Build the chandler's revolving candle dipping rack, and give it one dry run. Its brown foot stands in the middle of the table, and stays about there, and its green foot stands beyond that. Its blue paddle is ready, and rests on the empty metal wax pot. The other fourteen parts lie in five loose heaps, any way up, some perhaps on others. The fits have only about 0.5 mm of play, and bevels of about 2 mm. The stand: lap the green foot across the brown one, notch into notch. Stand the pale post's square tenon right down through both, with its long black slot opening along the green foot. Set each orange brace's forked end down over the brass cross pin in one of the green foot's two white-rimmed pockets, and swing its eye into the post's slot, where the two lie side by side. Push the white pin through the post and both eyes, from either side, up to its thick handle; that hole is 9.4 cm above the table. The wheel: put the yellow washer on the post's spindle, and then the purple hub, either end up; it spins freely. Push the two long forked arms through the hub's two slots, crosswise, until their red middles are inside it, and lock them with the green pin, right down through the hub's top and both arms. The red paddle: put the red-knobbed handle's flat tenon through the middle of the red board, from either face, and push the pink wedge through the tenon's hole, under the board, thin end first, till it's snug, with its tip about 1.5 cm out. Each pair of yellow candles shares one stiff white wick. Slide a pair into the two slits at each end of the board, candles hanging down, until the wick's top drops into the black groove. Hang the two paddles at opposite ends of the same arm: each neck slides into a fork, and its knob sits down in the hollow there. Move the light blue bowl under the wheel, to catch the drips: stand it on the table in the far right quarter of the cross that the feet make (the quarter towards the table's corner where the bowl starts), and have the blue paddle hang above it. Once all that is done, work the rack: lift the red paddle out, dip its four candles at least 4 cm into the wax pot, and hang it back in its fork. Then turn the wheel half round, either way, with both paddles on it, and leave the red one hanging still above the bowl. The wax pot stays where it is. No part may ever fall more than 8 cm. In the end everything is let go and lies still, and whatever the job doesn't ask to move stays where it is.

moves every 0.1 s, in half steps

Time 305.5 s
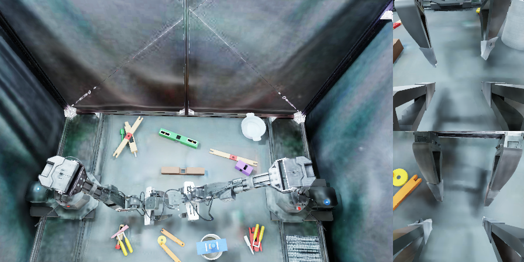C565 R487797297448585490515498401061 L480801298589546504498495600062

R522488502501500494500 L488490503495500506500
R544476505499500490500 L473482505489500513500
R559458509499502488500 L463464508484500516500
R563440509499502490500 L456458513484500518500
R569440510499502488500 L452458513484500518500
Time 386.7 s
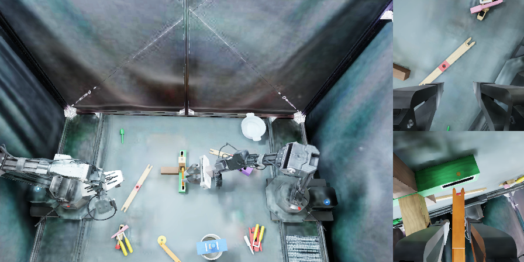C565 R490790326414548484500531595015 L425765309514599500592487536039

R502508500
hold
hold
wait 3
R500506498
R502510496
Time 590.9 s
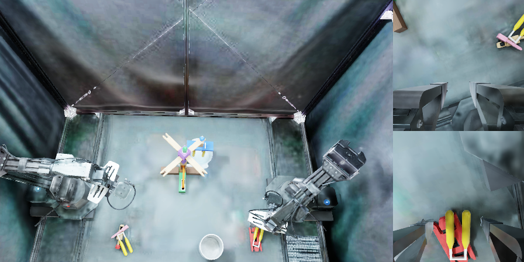C565 R576804278501600500405500532057 L425765309515599500539494592029

R500512500
R500514502
R500510502
R500510502
R500512502
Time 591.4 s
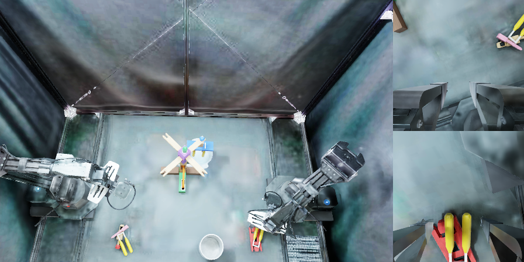C565 R576806278501600500405501532057 L425765309515599500539494592029

R500508502
R500504502
hold
hold
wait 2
R500502502500500500460
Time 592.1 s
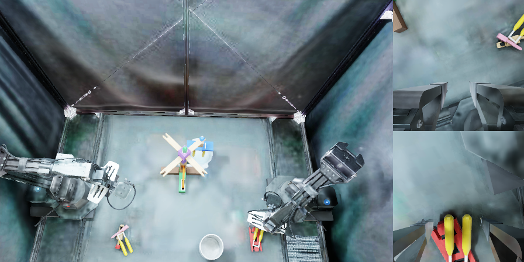C565 R576807278500600500405500532050 L425765309515599500539494592029

R502502502500500500460
R500500500500500500460
R500500500500500500465
R500500500500500500465
R500500502500500500465
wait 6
R498486500
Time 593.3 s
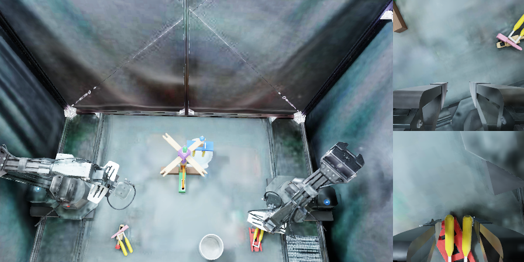C565 R576807279501600500405500532035 L425765309515599500539494592029

R500472500
R496446500500504502490
R491424495498506504490
R485400506498518504490
R484386520498528502490
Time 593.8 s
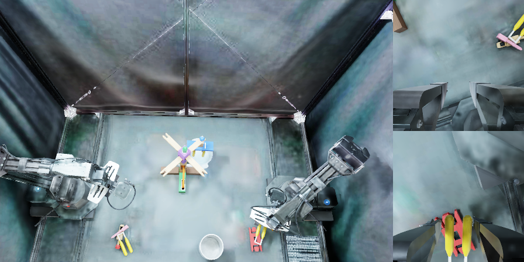C565 R576794281501600501407500538035 L425765309515599500539494592029

R477386542498536502490
R475396560498542502490
R474424568498542502490
R474446570498538502490
R475464558498530502490
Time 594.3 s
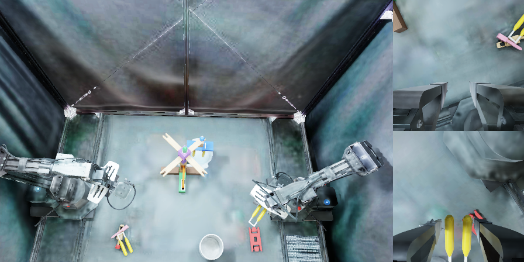C565 R572778295502600501423501564035 L425765309515599500539494592029

R473476559498530504490
R471484565498532504490
R473488565500530504490
R472496567500530504490
R470506569500532502490
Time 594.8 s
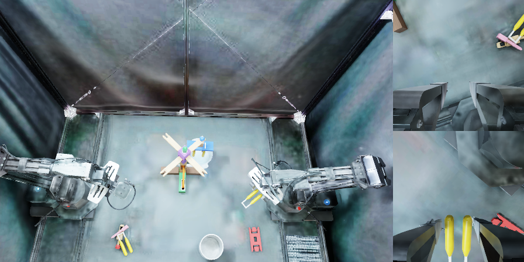C565 R569778310502600500440501580035 L425765309515599500539494592029

R470508567500530502490
R471520565500530502490
R471532563500530502490
R473536559500528504490
R480550550500528502490
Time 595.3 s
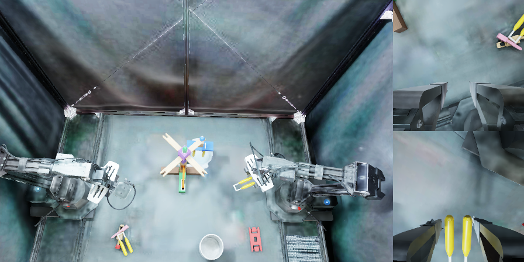C565 R564784324501600499460501592035 L425765309515599500539494592029

R483562542500526500490
R484570538500526500490
R489548525500518500490
R494544517502512500490
R495544511502510500490
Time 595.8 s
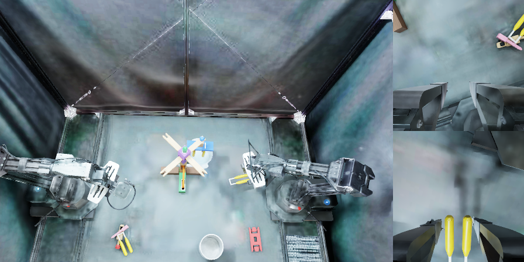C565 R563797330501600499474501597035 L425765309515599500539494592029

R495546511500510502490
R495540509500510500490
R495532508500508500490
R496520504
R498518504
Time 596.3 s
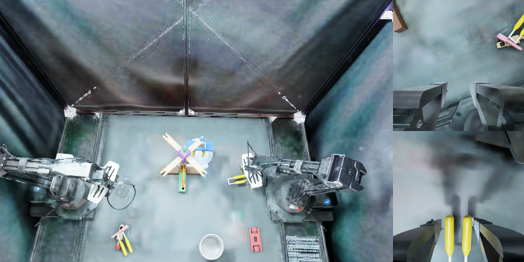C565 R562804331501600499479501598035 L425765309515599500539494592029

R498518502
R498518502
R498516502
R500518502500504500490
R500516502
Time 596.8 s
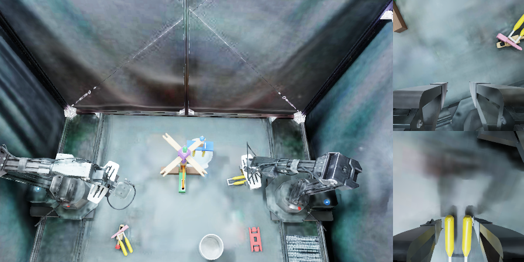C565 R563808331501600499480501598035 L425765309515599500539494592029

R498510500
R498504500
hold
hold
R498502500500500500514
R498502500500500500512
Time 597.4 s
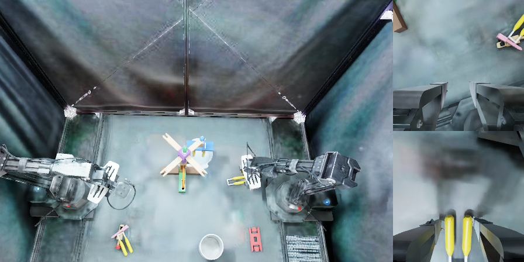C565 R562809331501600499480501598041 L425765309515599500539494592029

R498500500500500500510
hold
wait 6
R500486502
R498474502
R496460496500494504500
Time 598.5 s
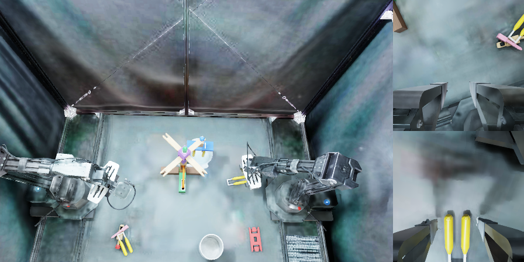C565 R563807331502600499480502598046 L425765309515599500539494592029

R495452489497490508500
R497462473491478511505
R498476462487470513505
R501488452484466514506
R506494446482464514500
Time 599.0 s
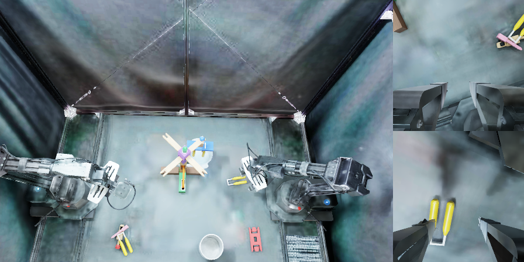C565 R563801324495599490460507592053 L425765309515599500539494592029

R508496443482464516506
R508496443480464516505
R508498443480464514506
R510498443480464514500
R510498443482464514500
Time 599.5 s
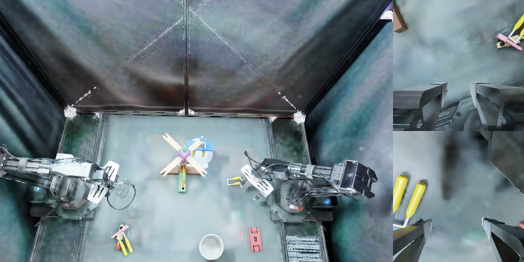C565 R564801312490596474434513574060 L425765309515599500539494592029

R508498443480464514500
R509498441480464514500
R511498441480464514500
R511496441480462514500
R511498441481462512500
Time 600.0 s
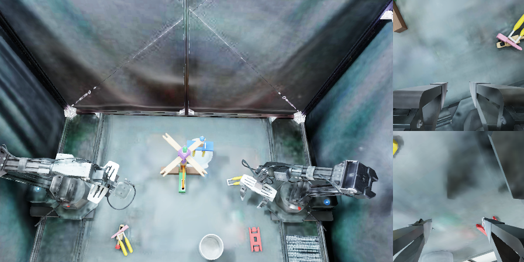C565 R566800300489590458414512549060 L425765309515599500539494592029

R511498441481464512500
R511498441481464512500
R513500441481464512500
R513500441481462512500
R513500439479462512500
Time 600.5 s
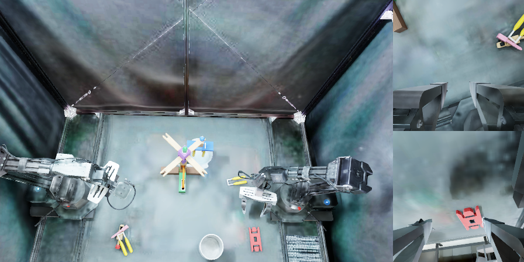C565 R567799288494582444402507520060 L425765309515599500539494592029

R512498443481464510500
R510498461487478507500
R506502466489482505500
R506506468489482505500
R505506470489482505500
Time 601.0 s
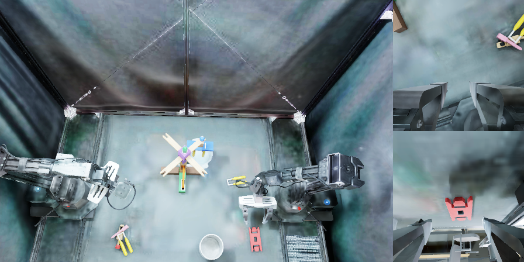C565 R569799280502577436400503500060 L425765309515599500539494592029

R503504476491488505500
R502506482496494504500
R502510486
R501514488498498502500
R506516487
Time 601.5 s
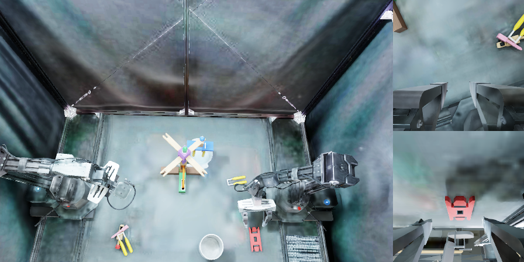C565 R569801277503575434400500496060 L425765309515599500539494592029

R505514489498498500500
R507508491
R507504495
R506502497
R506502497
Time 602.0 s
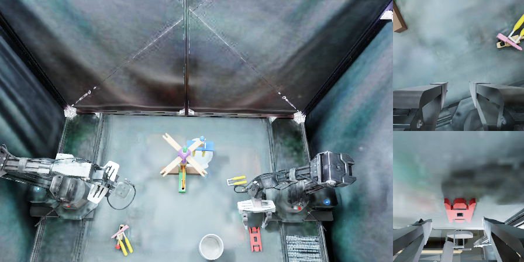C565 R569802277503575434400500495060 L425765309515599500539494592029

R504500496
R504502496
hold
hold
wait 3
R500504498
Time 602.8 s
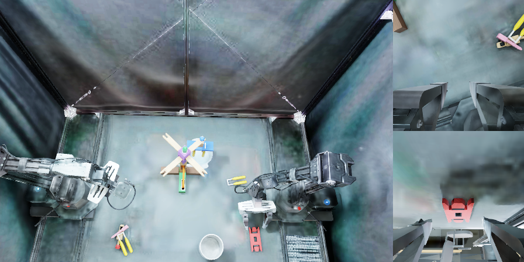C565 R570803276504575433400501495060 L425765309515599500539494592029

R500510496
R501512494
R499514494
R501514494
R499512494
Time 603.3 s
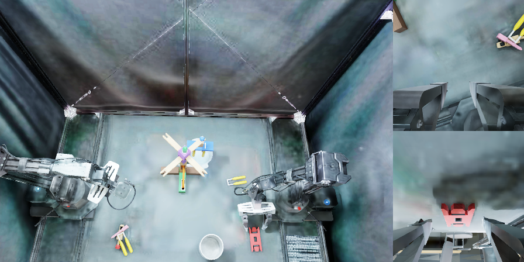C565 R570805275504575433400500495060 L425765309515599500539494592029

R501514494
R501516494
R499514494
R501512494
R500510496
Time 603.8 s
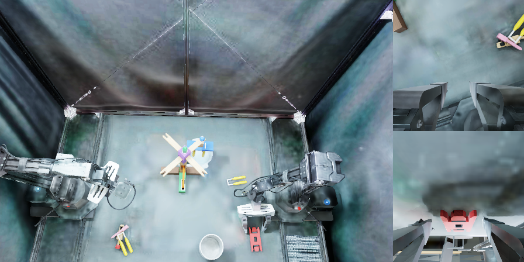C565 R569808274504575434400500495060 L425765309515599500539494592029

R500506498
hold
hold
hold
R500500500500498500460
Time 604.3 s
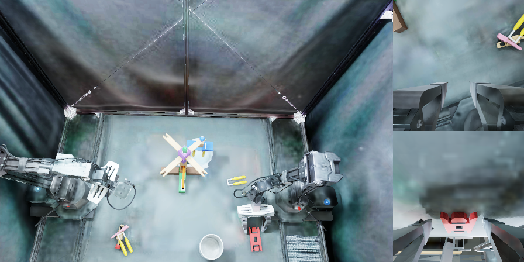C565 R569809273503575434400500495054 L425765309515599500539494592029

R500500500500498500460
R500500500500500500460
R500500500500500500460
R500500500500500500460
R500500500500500500460
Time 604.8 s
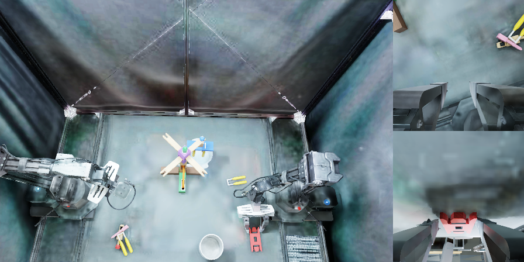C565 R570809273504575434400501495043 L425765309515599500539494592029

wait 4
R498486500 L504514480502506504500
R500474500 L511526457503514508500
R494460499500500502490 L515536439505522511511
R486452500500502504490 L514542431507524511511
R480448502499504506490 L514546431507524511507
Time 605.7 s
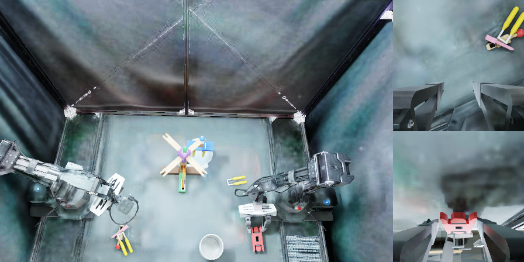C565 R570803273504575433400502496043 L427771299508600501550495586039

R482460502499504506490 L509532453505516507500
R468456502500510504490 L509530453505516507508
R455446505500516504490 L512534445507518509508
R445436506500520504490 L518538432507524509500
R455448505499516506490 L514526447504518504500
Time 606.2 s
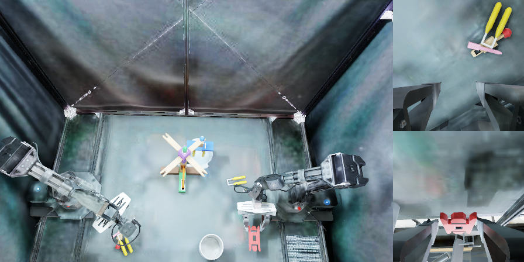C565 R565794273499574433400503505043 L429780287501600506563495577047

R447446506501518506490 L516526447504516504508
R439440507501520506490 L519530442505518507508
R433432507499522506490 L518536430507522509500
R447446504499518506490 L514524445504518504500
R445448506500518504490 L516524445504518504500
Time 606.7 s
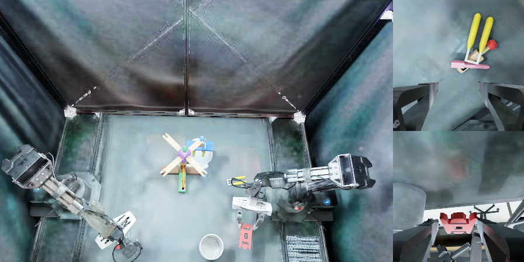C565 R555784274489575434402503520043 L431787275496599510574496568054

R435440505501520506490 L519528440505520507500
R429432504501522506490 L518534430505524509500
R443446504499516506490 L514524443504518504500
R439444505499518508490 L514526449502516504500
R431438506499522506490 L514530445502518504500
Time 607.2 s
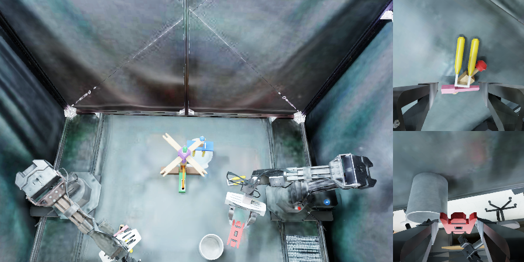C565 R544775276480575437406503534043 L434795263491598515582499557054

R423432505501524506490 L515536439503520506500
R443448504501516506490 L509522455502516504500
R441452503499518506490 L505518472500510502500
R431446506500524504490 L506518485
R421438507500526504490 L506520487500504500500
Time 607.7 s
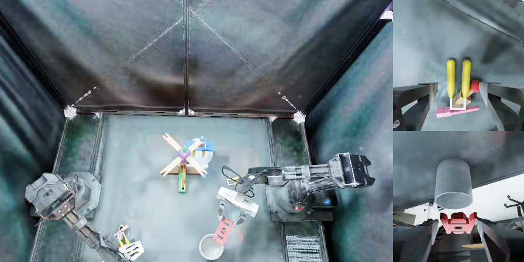C565 R532765277470575442413503549043 L435802257489598518587501550054

R441452503499518506490 L505510489
R445458504501518506490 L503498490
R443460504499520506490 L505492494
R441458503499520506490 L505490494
R449462504499518506490 L505490494
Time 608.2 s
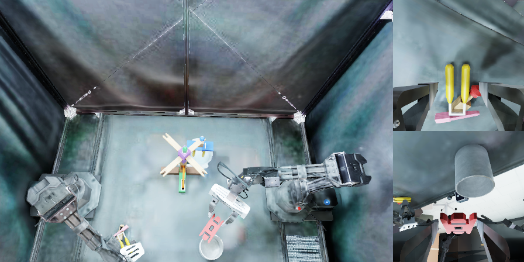C565 R522760278462576447421503561043 L435804256488597519587501549054

R457464503499514506490 L503490494
R462470502499512506490 L505492494
R466472502499512506490 L502492496
R468474500499510506490 L500494498
R470474501499510506490 L502494498
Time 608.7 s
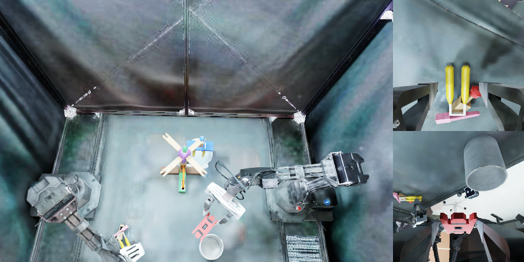C565 R518758278458576450425502566043 L436804255489598519587501549054

R470474501499510506490 L500494498
R470474501499510506490 L502496498
R476476501499506506490
R482478500499504506490
R486478500499502506490
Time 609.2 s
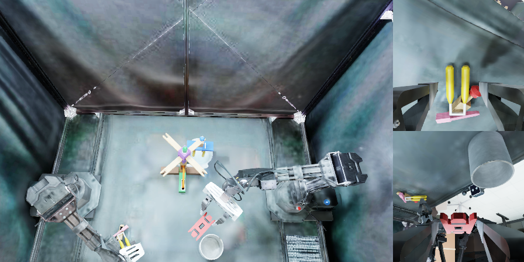C565 R515757278456576452428502570043 L436803255489598518587501549054

R486480500499502506490
R488480501499502506490
R486478500499502506490
R490482501
R494490499
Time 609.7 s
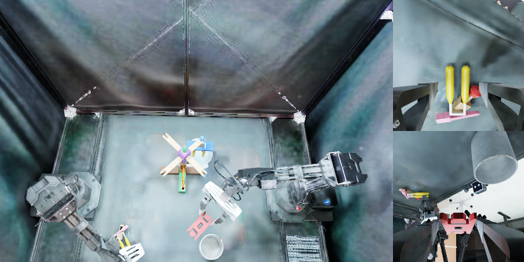C565 R513755278454575453429501570043 L436803255489598518587501549054

R498494500
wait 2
L500506502
L498512502
L498514504
L495518506
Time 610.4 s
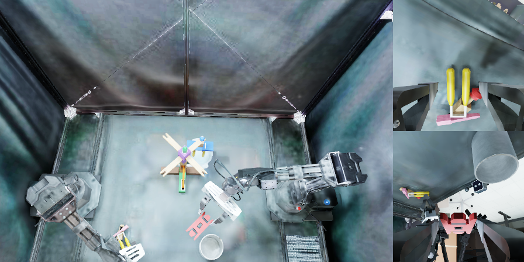C565 R513755278454575453429501570043 L437803254490598517587500549054

L493524507
L491524509
L489528511
L489532513504500504500
L489530513504500504500
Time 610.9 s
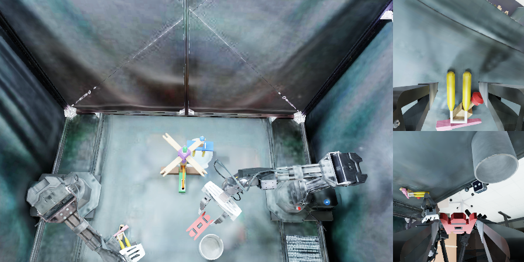C565 R513755278454575453429501570043 L437805254492598516587500548054

L489528513504500504500
L490528513506500505500
L490524513506500505500
L489520511506500505500
L491518511504498504500
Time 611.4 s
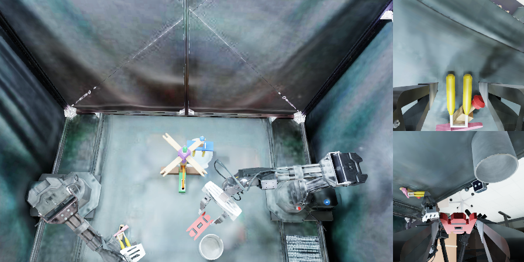C565 R513755278454575453429500570043 L437807254492598516588500548054

L489518511505500507500
L489516511505500507500
L489518513504498504500
L493512509
L495506506
L498504504
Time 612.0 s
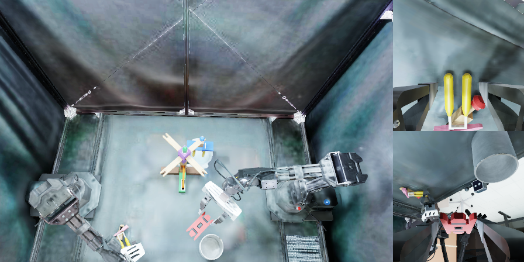C565 R513755278454575453429500570043 L436809255490598517588500548054

L498504502
hold
L500500502502500502460
L500500500500500500460
L502498500500500500460
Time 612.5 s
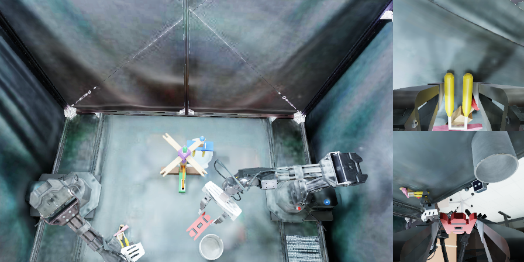C565 R513755278454575453429500570043 L435809256489598518588501548034

L502498498500500500467
L502498500500500500467
L504498498498500498467
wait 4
L502484498
L502470500
L504454500502504498490
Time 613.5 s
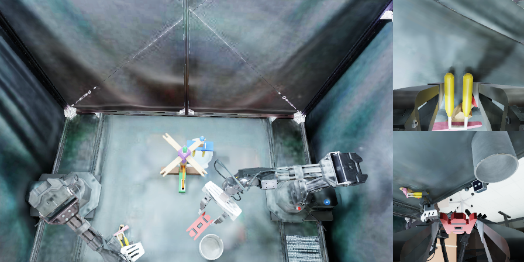C565 R513755278454575453429500570043 L435808256489598519587501548034

L510440499502508496490
L516446502507520493490
L520458504513530489490
L522468504517538488490
L523470507521542488490
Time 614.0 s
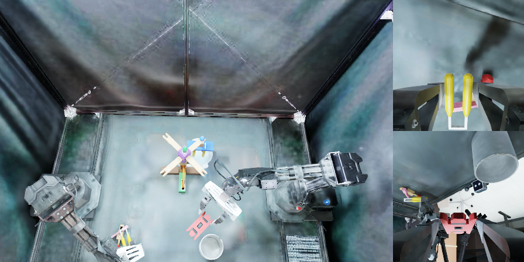C565 R513755278454575453429500570043 L438800259497596529594493532034

L529468509524540487490
L533466514524538487490
L534466516526538487490
L537464514528538487490
L541460515530538485490
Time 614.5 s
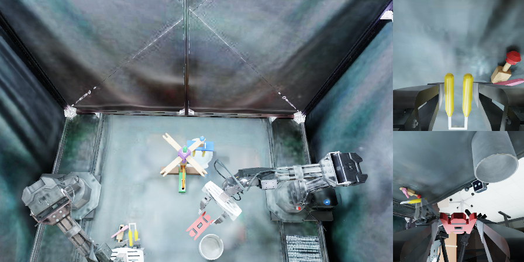C565 R513755278454575453429500570043 L445794264515588546598482502034

L542458517532536485490
L549456515534534486490
L551456516536532486490
L553458516538530488490
L555460514538530488490
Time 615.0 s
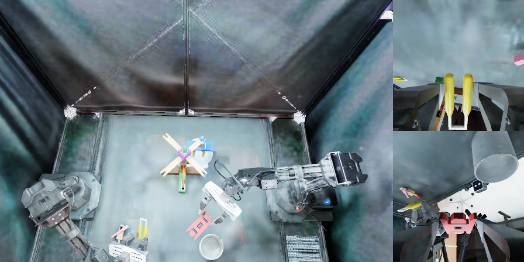C565 R513755278454575453429500570043 L456786269535572560594477473034

L557458514540528488490
L557456510540526486490
L557458510542524489490
L560458507544522489490
L564460505544520489490
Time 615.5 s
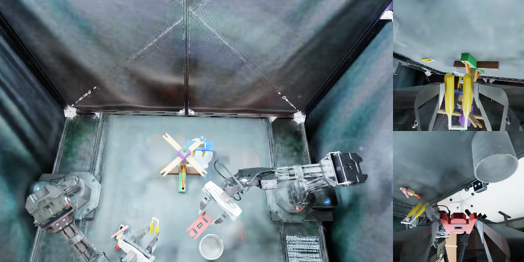C565 R513755278454575453429500570043 L466778272550552569585482451034

L566460501544518487490
L569464494546518487490
L572464486546518487490
L576468472542516485490
L574472464538514482490
